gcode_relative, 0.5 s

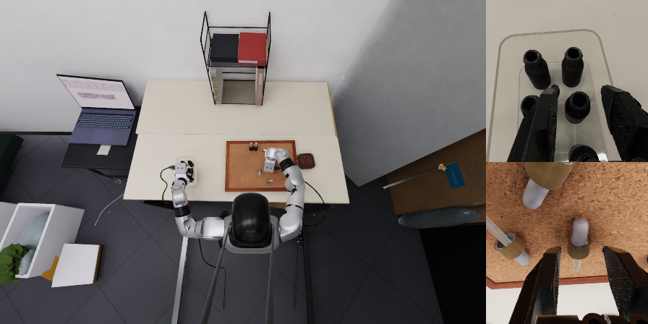R 398 -108 39, 34 -6 -94, 15 99 -1, 34. L 304 326 67, 80 -2 -60, -1 -100 1, 34. Camera -28 23 1045, 36 2 -93, 1 -100 -1

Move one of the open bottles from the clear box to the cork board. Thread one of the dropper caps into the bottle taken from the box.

T1 G91 G1 X-0.1 Y-0.2 Z-8.1 A0.0 B0.0 C0.0 S28.8
T2 G91 G1 X0.4 Y-0.1 Z-7.4 A0.2 B-0.2 C0.1 S0.0
